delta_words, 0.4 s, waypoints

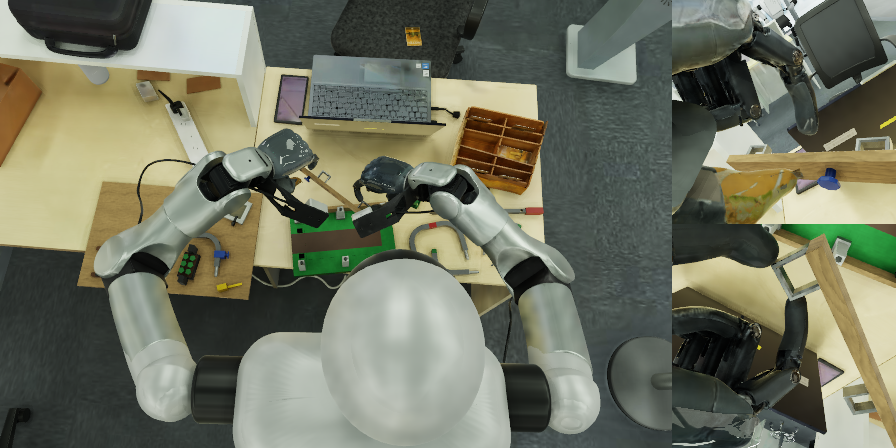R 66 1064 415, -29 94 -15, -79 -14 60, 22, tips 28 111 125, 18 140 134, 2 107 74, -19 110 78, -39 109 74. L -69 1008 459, 3 99 15, -61 14 -78, 28, tips 55 -112 115, 58 -147 129, 28 -105 67, 7 -114 72, -12 -119 68. Camera 1323, 0 94 33, 100 0 0

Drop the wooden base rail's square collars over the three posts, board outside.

R right 0 tipaway 0 close 22t500500500i500500500 L right 6 down 33 away 9 tipnear 1 tipright 2 open 6t500499499i500500500
